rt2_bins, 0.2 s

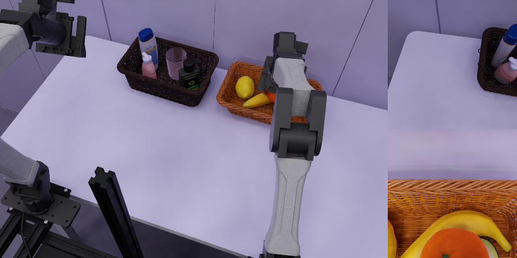R 541 -182 80, 57 0 -82, 0 -100 0, 64. L 341 359 255, 69 12 -71, 17 -99 0, 72. Camera -271 -223 982, 55 21 -81, 35 -94 -1

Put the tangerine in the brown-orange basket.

0 128 128 127 128 128 128 175 128 128 128 128 128 128 0
